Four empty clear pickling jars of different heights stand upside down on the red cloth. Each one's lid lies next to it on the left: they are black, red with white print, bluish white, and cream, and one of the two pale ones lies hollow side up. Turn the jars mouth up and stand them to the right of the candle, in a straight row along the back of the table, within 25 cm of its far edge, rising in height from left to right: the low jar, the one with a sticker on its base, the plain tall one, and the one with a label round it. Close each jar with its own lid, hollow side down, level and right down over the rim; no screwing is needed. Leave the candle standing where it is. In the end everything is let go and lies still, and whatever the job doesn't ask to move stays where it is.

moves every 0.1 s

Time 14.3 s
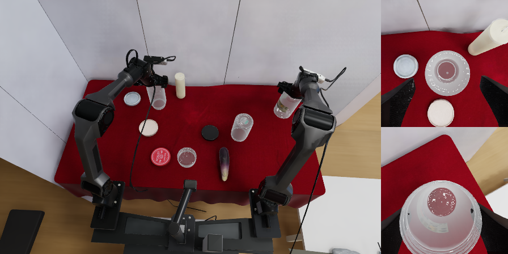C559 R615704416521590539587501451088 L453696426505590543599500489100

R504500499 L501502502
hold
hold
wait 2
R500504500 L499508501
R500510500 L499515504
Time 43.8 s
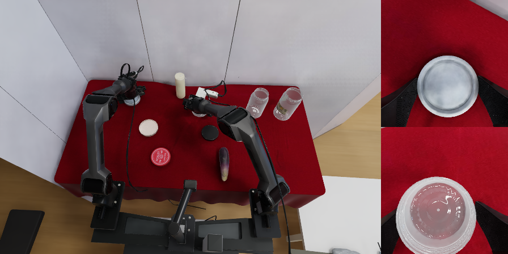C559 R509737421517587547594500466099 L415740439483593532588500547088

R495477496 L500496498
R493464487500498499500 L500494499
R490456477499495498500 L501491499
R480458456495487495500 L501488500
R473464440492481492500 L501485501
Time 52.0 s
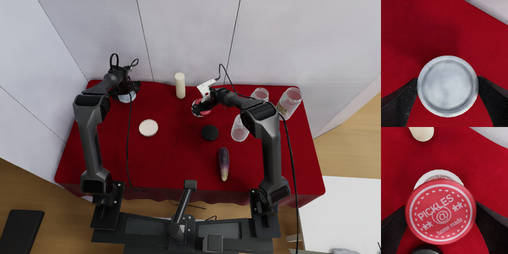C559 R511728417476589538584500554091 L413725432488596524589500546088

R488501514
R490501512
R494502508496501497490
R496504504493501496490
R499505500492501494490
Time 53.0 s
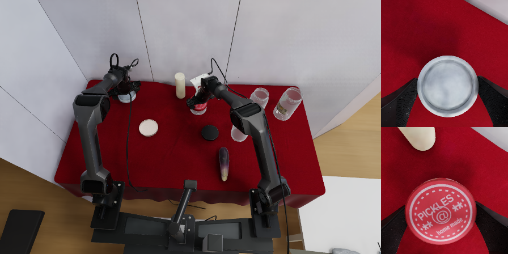C559 R505729424482595526584501554091 L413725432488596524589500546088

R504507496492500493490
R505509495492500493490
R506510495494501495490
R507509495496501496490
R506506496498501497490
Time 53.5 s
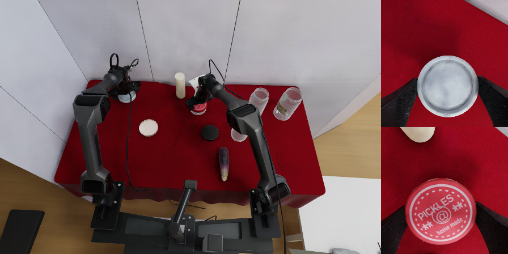C559 R505732423486597519584501554091 L413725432488596524589500546088

R505503497498501498490
R505502497
R505502497
R505502497
R505502497
R505502498
R504502498
R503502499
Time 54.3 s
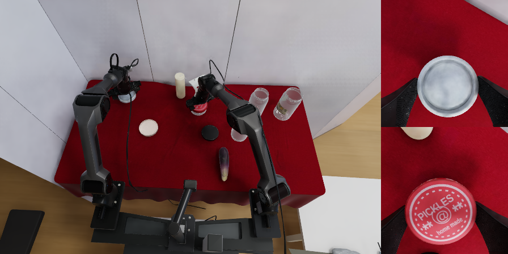C559 R506733423488598518584501554091 L413725432488596524589500546088

R503502499
R502501500
R502501500
R502501500
hold
R501501500500500499514
R500501500500500499509
R500501500500500500507
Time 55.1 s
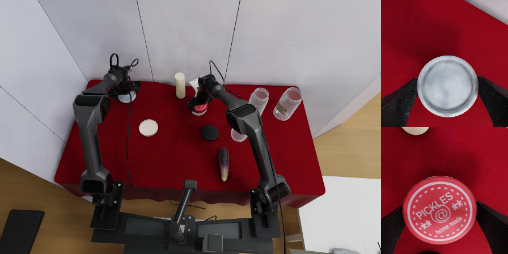C559 R506734422489598517584500554098 L413725432488596524589500546088

hold
R498496502
R498496502
R498487500
R498478499
R491466493502499501500
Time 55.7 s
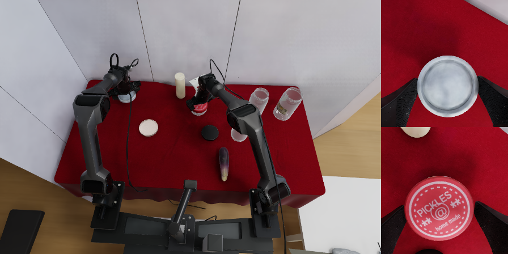C559 R506730422489598518584500554099 L413725432488596524589500546088

R484459486503498501500
R466454476505496501500
R452455467506494501500
R441462460507492501500
R436468456507491501500
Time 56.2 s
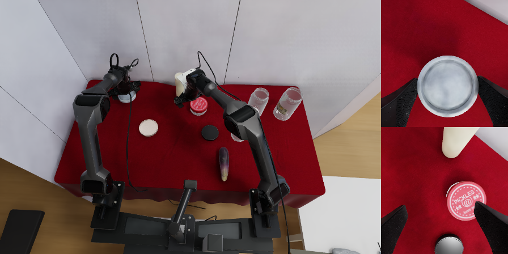C559 R490713414485595526581497559099 L413725432488596524589500546088

R433480456507491502500
R431488457507490504500
R429500461507490506500
R428511464506489508500
R433528468505489509500
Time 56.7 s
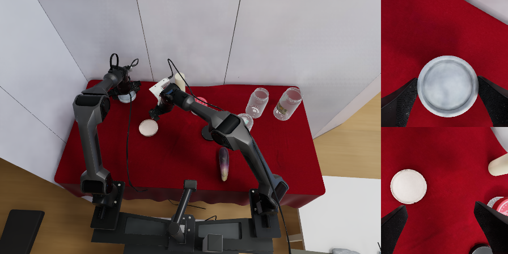C559 R461712398475592530572496570099 L413725432488596524589500546088

R437538470504488509500
R449541478503490508500
R459541482501492507500
R473533492501495505500
R482525499501497504500
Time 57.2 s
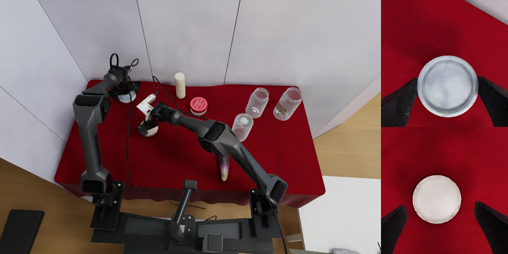C559 R445729391466589530564499576099 L413725432488596524589500546088

R489512501501498503500
R492503501
R494498500
R494497500
R495498500
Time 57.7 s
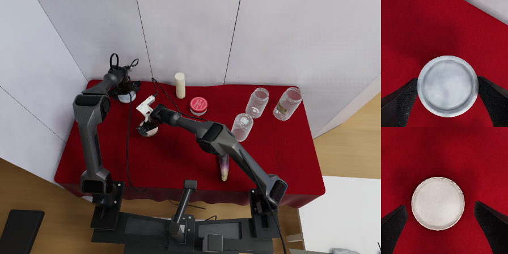C559 R444731392465589530564499577099 L413725432488596524589500546088

R495498500
R497499499
R498500499
R499501499
hold
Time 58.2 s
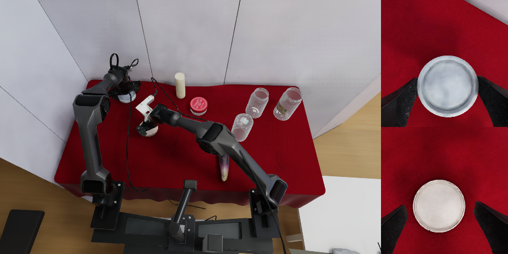C559 R443731392463588530563500577099 L413725432488596524589500546088

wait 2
R499505498
R498509497
R498513499
R497516500
R498515502
R497512503
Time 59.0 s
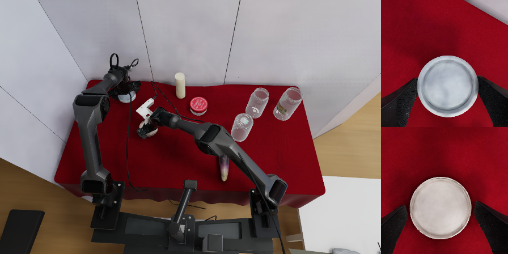C559 R443736392464588530563500578099 L413725432488596524589500546088

R497508504
R497505504
R498502503
R499500503
R500498503
